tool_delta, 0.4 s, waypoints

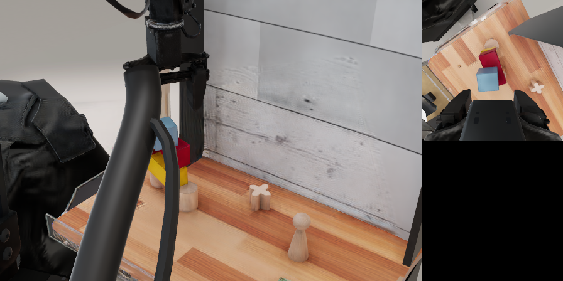R -51 284 570, -1 100 1, 94 1 35, 56. Camera 435, 0 51 86, 100 0 0

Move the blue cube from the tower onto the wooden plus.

R507496506500500493500
